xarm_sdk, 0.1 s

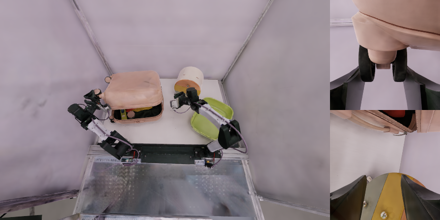R 378 -52 197, 44 75 -50, 58 18 79, 46. L 310 497 314, 97 -25 -7, -7 -2 -100, 48. Camera -165 19 969, 49 1 -87, 2 -100 0
right.set_servo_cartesian([377.9, -52.4, 197.3, 122.2, -20.8, 136.7])
right.set_gripper_position(454)
left.set_servo_cartesian([310.0, 497.2, 314.4, -93.9, -1.9, -104.4])
left.set_gripper_position(468)

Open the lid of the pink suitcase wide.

right.set_servo_cartesian([352.3, -80.3, 190.0, 129.3, -24.4, 128.7])
right.set_gripper_position(455)
left.set_servo_cartesian([327.3, 492.3, 379.9, -90.4, 7.0, -107.7])
left.set_gripper_position(85)
